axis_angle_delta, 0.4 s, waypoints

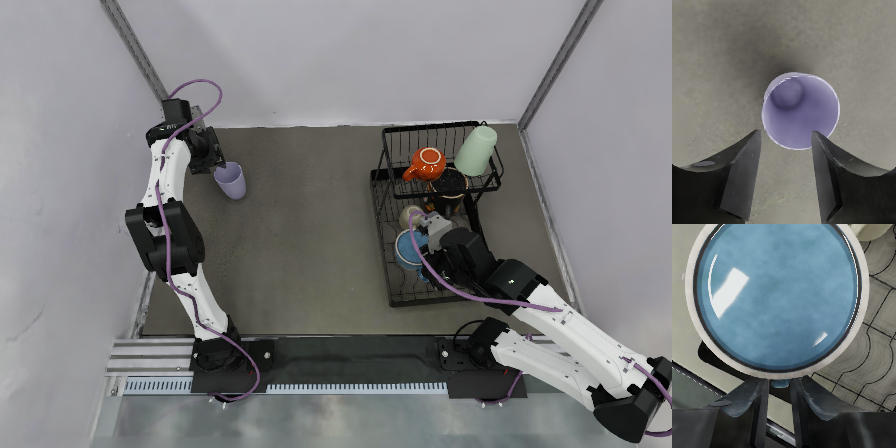R 167 -171 145, 56 38 -74, 53 -85 -4, 14. L 479 377 157, 55 1 -83, 24 -96 15, 40. Camera -154 20 962, 48 3 -88, 0 -100 -3

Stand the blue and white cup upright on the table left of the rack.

right position: 1.3 6.1 4.4; rotation: 0.96 -0.20 0.17 17.3; gripper: 0.0
left position: -2.0 -5.6 4.0; rotation: -0.74 -0.57 -0.36 12.3; gripper: 4.0
